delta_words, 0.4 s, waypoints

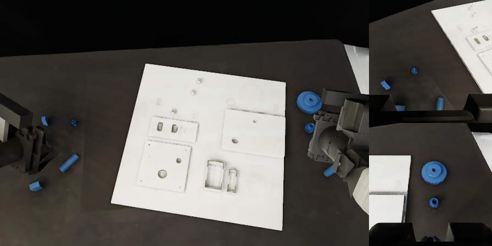R 303 676 260, 9 76 64, 99 0 -15, 9. L -294 664 239, 44 68 58, 84 -9 -53, 34. Camera 735, 1 91 42, 100 -1 0

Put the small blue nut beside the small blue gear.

R right 6 down 27 away 3 tipaway 3 cw 1 tipright 1 close 6 L right 11 up 10 away 41 tipnear 4 ccw 23 tipleft 5 close 1
